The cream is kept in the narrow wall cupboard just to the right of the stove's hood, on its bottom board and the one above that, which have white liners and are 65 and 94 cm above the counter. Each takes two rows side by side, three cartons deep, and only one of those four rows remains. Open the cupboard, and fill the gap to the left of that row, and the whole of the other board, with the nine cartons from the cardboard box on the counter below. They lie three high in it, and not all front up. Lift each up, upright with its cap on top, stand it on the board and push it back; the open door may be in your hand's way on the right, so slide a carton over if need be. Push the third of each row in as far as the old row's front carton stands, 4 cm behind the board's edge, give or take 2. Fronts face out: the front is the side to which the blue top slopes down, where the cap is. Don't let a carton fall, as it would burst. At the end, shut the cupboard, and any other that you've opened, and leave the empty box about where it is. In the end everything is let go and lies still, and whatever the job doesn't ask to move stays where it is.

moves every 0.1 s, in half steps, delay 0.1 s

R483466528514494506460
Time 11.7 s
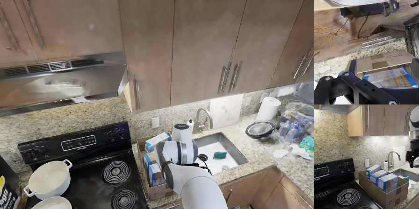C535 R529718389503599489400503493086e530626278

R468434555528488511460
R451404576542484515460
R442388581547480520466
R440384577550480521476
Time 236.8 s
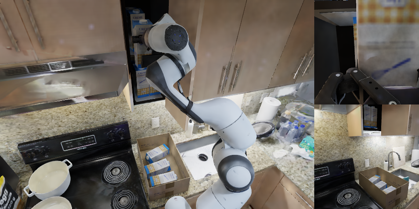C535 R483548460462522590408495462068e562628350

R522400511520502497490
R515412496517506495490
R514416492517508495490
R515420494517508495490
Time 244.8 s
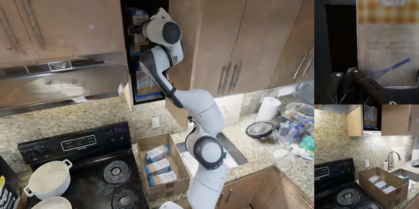C535 R476545486461514591408499461067e544632370

R504514505498502499512
R513520478495502497512
R521522448495502497506
R527514418490502494500
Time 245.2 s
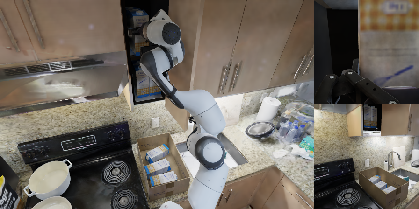C535 R477549486461516591408499461079e547633368

R532512400486502494500
R522508421490500493500
R510534447488498493500
R503564472486496494500
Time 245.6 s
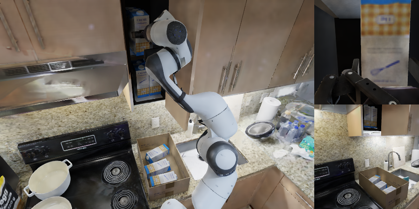C535 R483550474465523591407500464079e556632364

R498582486484494494500
R502574491484494496460
R504560493486494496460e532510489
R496536495489494497460e512500490
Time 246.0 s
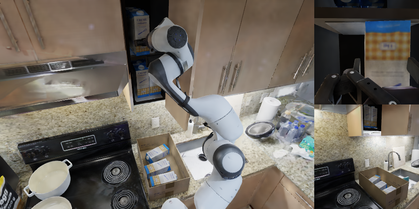C535 R485562475465531589407500464065e561634362

R489516497493496498461
R481502507495496497471
R478498517498496499481
R465492531499498498490
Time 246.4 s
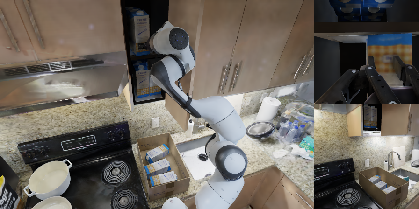C535 R485566476465534587407499463026e562635362

R454486542499500498500
R446484552
R445484557501504498500
R445484555
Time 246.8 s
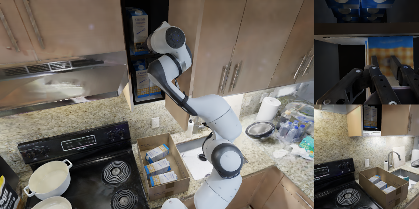C535 R482566479466535587407498464026e558634364

R449482549
R459482538
R464482535
R467482532506500498500
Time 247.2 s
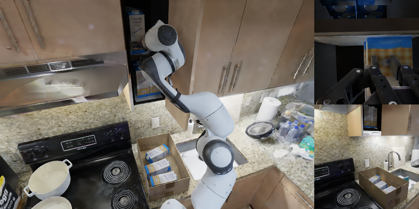C535 R478566483468536588406498466026e552632366

R467482532
R465482532
R466482534
R467482530
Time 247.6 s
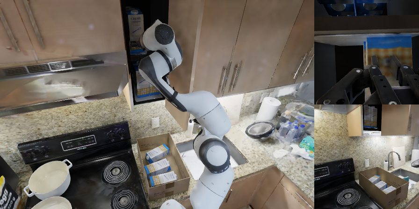C535 R476566486469536588406498467026e549632366

R472482526506498498500
R477482521506498498500
R478482519506498498500
R480482516508498498500
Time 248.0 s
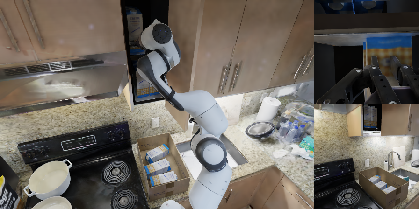C535 R475566487469536588405497468026e547632367

R481482516508498498500
R481482514508498498500
R481482514508498498500
R481482514508498498500
R506484486508494498500
R529484457508490498500
R557492420505490496500
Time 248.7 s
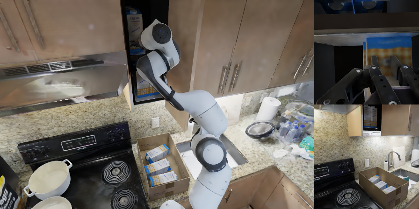C535 R476566486469536588405498468026e551632365

R575500390506488498500
R568540377499498498500
R551580376493508498500e628522406
R527618387487520497500e606516402
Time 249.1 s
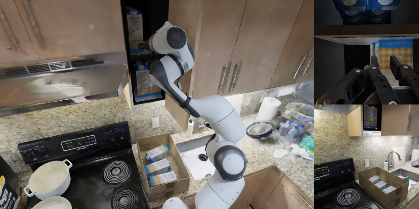C535 R490568472470536589405499469026e565634357

R510640395484526496500
R500650404482532495500
R498652411482534495500
R498648419482538497500
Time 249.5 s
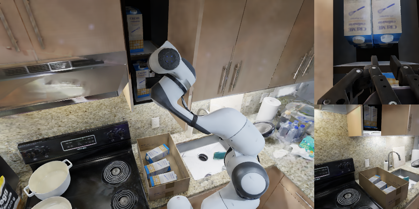C535 R491590457486545588401499485026e576635343

R500644425482540497500e506482424
R498644434484544496500e488474428
R495644439482546495500
R489646447482548495500
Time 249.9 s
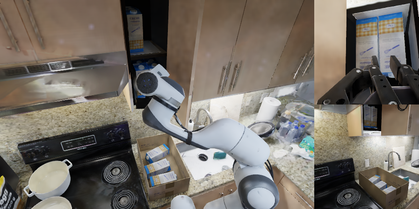C535 R492613447507553585400501507026e577633334

R483646455482548495500
R480644464482548495500
R479644470482550495500e409442478
R480642481482548497500e398440483
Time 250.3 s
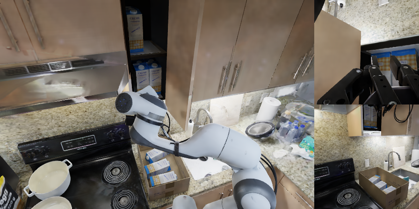C535 R490638440527560575405505531026e570627329

R480642489482548497500
R481640497485548498540
R480642503485546500540
R482642511484544502540
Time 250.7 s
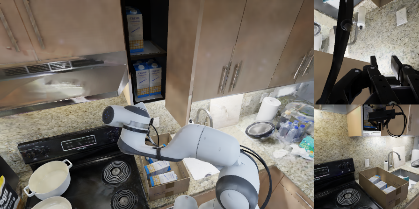C535 R488662438545565562415510552038e557620329

R484642517485542504540
R484640525486540508538e373474521
R480642533487536512528e372480523
R484642538488534516519
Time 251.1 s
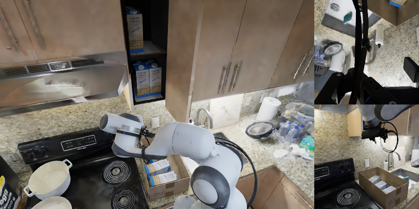C535 R489686438555570545428514568076e542616332

R488642541488534518510
R495640543489534522500
R498638544490532524500
R504636543490530525500
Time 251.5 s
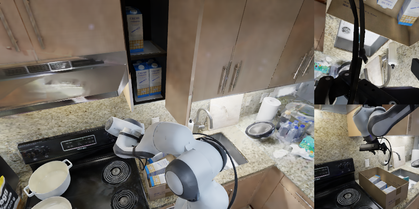C535 R491710441556578528440514579086e527616336

R507636540492530529500
R514636534493528533500
R519636532493528535500
R527634524494526539500
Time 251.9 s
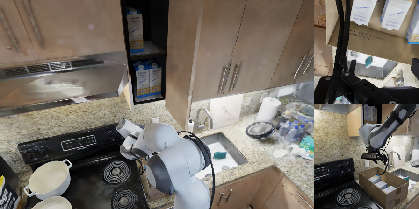C535 R496734443547587513453512588086e515618341

R532630518493524543500
R538618504495522549500e480516539
R542606495496520553500e498512538
R536580488499516550500
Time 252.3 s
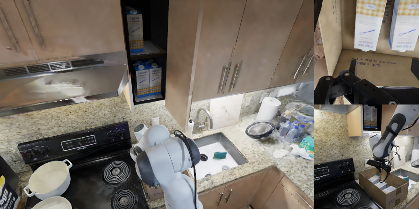C535 R505756439527596501467508594086e509620346

R527554486502514545500
R506522500506506529500
R489500513507498519500
R476486525509494510500
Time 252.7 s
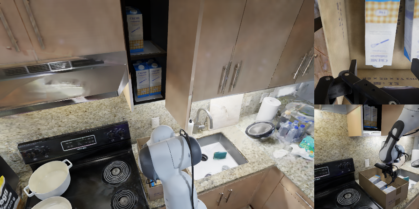C535 R512766434512599497474506596086e510621349

R473480528508494508500
R475478530508494508500
R479478531508494508500
R482480526506494507500
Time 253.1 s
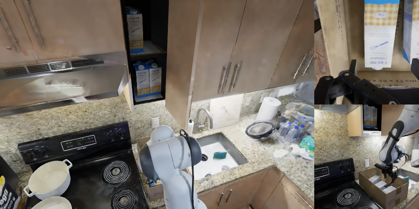C535 R510765435510599499473504596086e511621349

R489484520504496505500
R495490512
R499496504
hold
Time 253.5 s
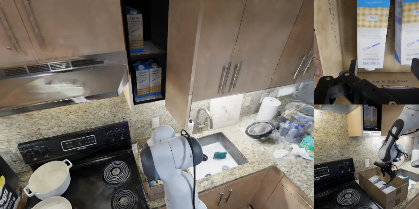C535 R508763438508600502471501596086e511621349

hold
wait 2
R508542500499502504500
R515582502501504510500
R523610502499504513500
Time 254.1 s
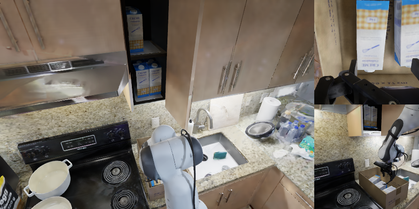C535 R507765438503600501472500596086e510622352

R535624501499502511500
R533616499496502509500
R526602503496502509500
R517584508497502511500
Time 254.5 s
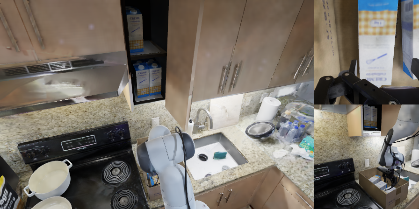C535 R511781436494600499474499597086e507628362

R513574509497500511500
R508568508497500511500
R504566507496500509500
R501564504496500509500
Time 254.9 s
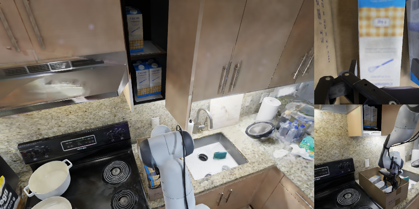C535 R511789436486599498474498597086e509633370

R497562503496500507500
R496560501498500507500
R498556499497500505500
R499554498497500505500
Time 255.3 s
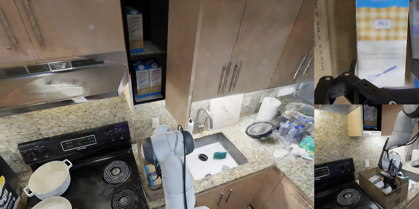C535 R510796436481598497474498597086e510637375

R501552498497500503500
R501550498497500503500
R501548498495500504500
R503540497
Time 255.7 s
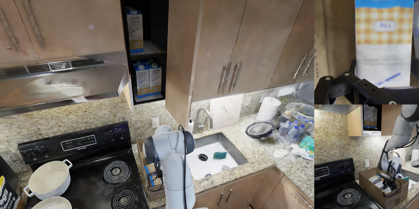C535 R509800437478597497474497596086e512640378

R503532495
R502526493
R502522493
R502520491
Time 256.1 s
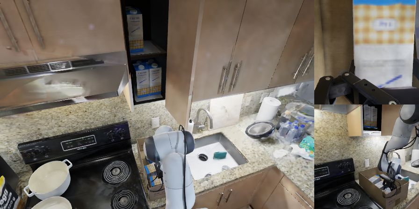C535 R509802437477597496474497596086e512642380

R504520491
R504518491
R503512495
R501506498
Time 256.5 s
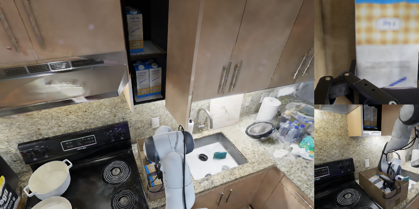C535 R509804436478597495474499597086e512643381

hold
hold
R500496500
R500496500
R502496499
R502496499
R502496499
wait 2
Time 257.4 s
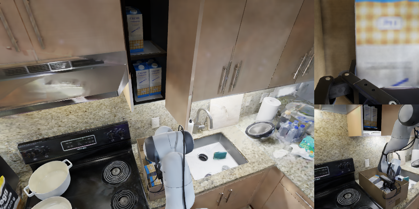C535 R510804436477597495474499597086e512643381

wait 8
R501500496
R501500496
R501500496500500500460
R501500496500500500460
R501500496500500500460
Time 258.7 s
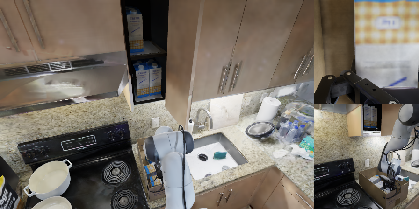C535 R510804436477597494474499597073e512643381

R499500502502500499460
R499502502502500499460
R499502502502500499460
R499504502502500499460
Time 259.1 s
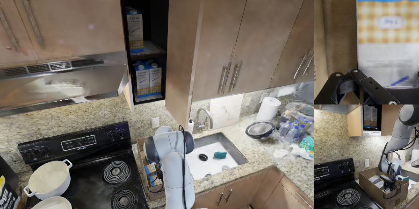C535 R510804436477597495474499597067e512643381

R499504502502500499460
R499504502
R499504502
R499504502
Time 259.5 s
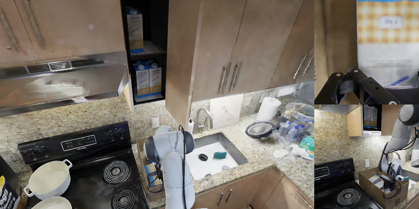C535 R510804436477597495474499597067e512642381

R499504502
R499476502
R499448502
R499448502
R499448502
R499452504
R501456504
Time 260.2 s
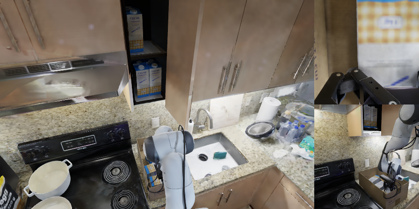C535 R509802435477597495472499596067e511641380

R502460506
R504460505
R500464506
R497470503
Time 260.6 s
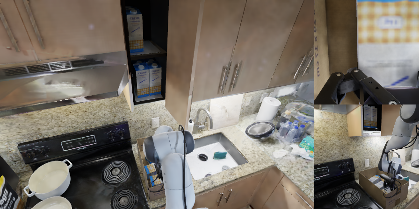C535 R510799436478598496473498596067e512640378

R496482499
R497494497
hold
R500508500
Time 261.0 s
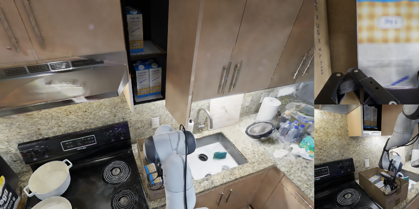C535 R509796436477597496474498597067e512637376

R501508504
R500506506
R500506506
R500488506
R500468506
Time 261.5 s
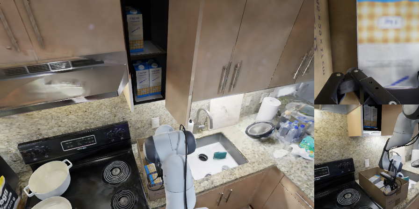C535 R510796435477597495474499597067e512637375

R500430506
R496392507
R494356502504500501490
R492332494508498498490
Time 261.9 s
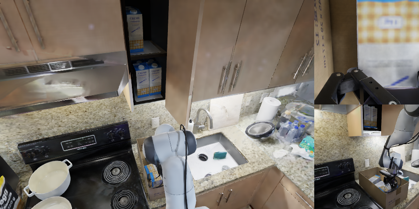C535 R511787438480598494473500596067e513632369

R488332487518492491490
R483340482529486486490
R472352483535480484490
R466358491541476484490
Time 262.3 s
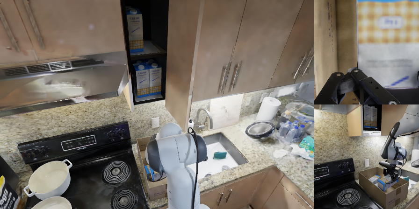C535 R510765437488599501467495594067e519621351

R459350503541472491490
R459338516540470495490
R457326524537468500490
R458320528535468501490
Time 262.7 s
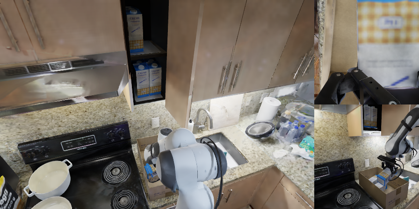C535 R505746437494599516452483586067e528615333

R467364522525478501490
R466362520525478499490e531500410
R467358522526476497490
R465338524529472492490
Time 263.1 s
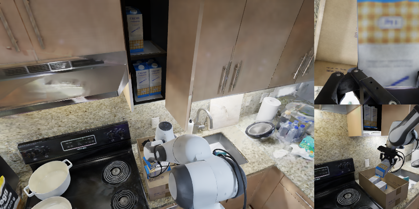C535 R501728438492596525444475579067e536615319

R464320529530470489490
R477354529525476493490
R478350531526476491490
R478346531528474488490
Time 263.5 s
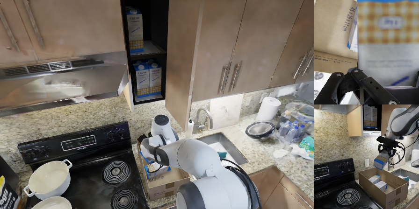C535 R496709438491594534435469570067e540616309

R471328531531470485490
R473358530526476489490
R471348529526476489490
R471340529527474486490
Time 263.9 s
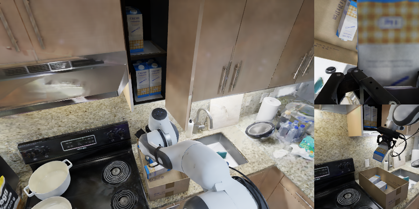C535 R494692439492590542428466560067e543618302

R467322530531472483490
R469354529525478487490e486502479
R473346528527478486490e484502481
R479338531529476484490
